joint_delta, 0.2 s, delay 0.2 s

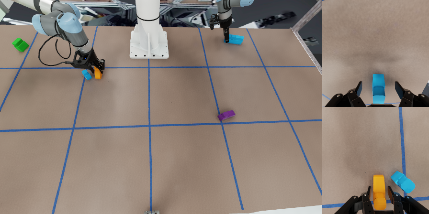R joints 19 -90 118 -75 102 81, 254 -316 32, 0 -1 -100, -9 -100 1, 50. L joints 38 -61 -127 -91 -75 -30, -44 583 24, 11 49 -87, -98 21 -1, 88. Camera 805 4 703, -41 7 -91, 6 100 5

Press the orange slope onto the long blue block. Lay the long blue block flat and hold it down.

R497501497504498500497 L500500500500500500496
